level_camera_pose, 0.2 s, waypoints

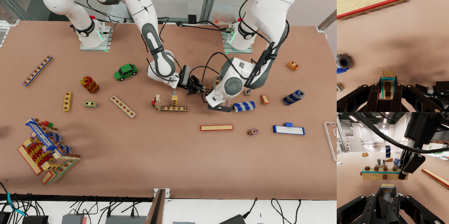R 212 889 453, 93 30 -20, -21 -1 -98, 31. L 287 882 394, 9 96 28, -98 4 19, 32. Camera 935, 0 95 32, 100 0 0
R553722363593530480479499402031 L572721348509596528402504519032

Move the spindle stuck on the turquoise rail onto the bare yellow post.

R552723365593532480479499402000 L572720349510596526402504521000
